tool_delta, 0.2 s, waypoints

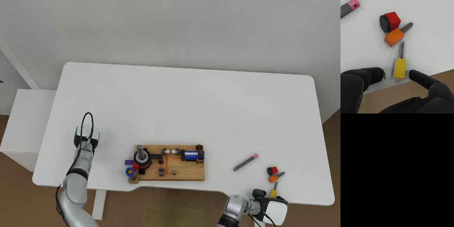R 388 1171 238, 32 79 52, 93 -17 -32, 37, tips -10 84 193, -12 139 197, -17 98 120, -37 101 116, -58 103 121. L -324 1148 429, -25 97 4, 12 -1 99, 37, tips -6 77 200, -5 129 204, 5 92 124, 26 97 121, 46 101 126. Camera 1193, 0 89 45, 100 0 0

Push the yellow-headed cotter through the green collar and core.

R498501505500499501484t500507497i501492497 L500500500500500500463t500500500i500500500
